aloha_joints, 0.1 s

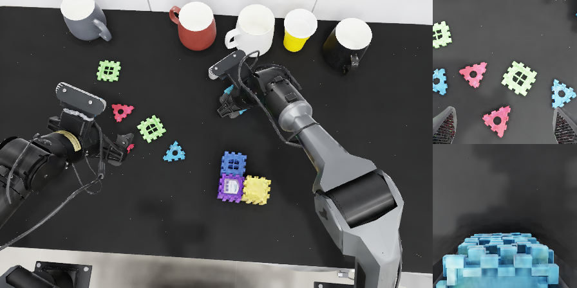R joints 26 127 -96 7 44 -18, 445 -46 13, 28 25 -93, 67 -74 0, 50. L joints -24 71 -52 4 41 -3, 301 192 149, 52 -19 -83, -36 -93 -1, 81. Camera 98 -28 798, 28 2 -96, 8 -100 0
[-0.416, 1.244, -0.909, 0.065, 0.716, -0.054, 0.81, 0.459, 2.214, -1.684, 0.123, 0.776, -0.318, 0.50]

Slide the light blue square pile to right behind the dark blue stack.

[-0.416, 1.244, -0.909, 0.065, 0.716, -0.054, 0.82, 0.458, 2.210, -1.675, 0.120, 0.777, -0.301, 0.39]
